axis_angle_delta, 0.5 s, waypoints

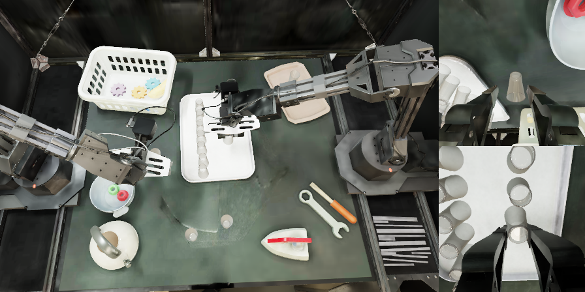R 92 -53 57, 17 3 -98, 4 -100 -2, 26. L 9 170 66, 43 -13 -90, 25 97 -2, 51. Camera -295 -3 842, 41 -2 -91, -5 -100 0

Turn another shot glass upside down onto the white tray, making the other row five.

right position: -0.1 -0.6 -0.8; rotation: -0.88 0.19 0.44 1.0; gripper: 2.0
left position: 2.1 0.0 -1.9; rotation: 0.89 -0.29 -0.35 1.1; gripper: 5.2
